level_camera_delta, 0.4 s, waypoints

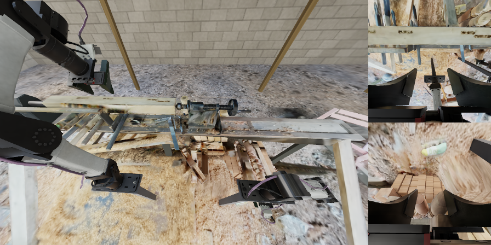R 560 1059 112, 0 100 0, -100 0 4, 74. L -355 241 391, 3 86 50, 100 -2 -3, 87. Camera 564, -2 76 65, 100 2 0

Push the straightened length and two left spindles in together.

R503497529508503500499 L500500500
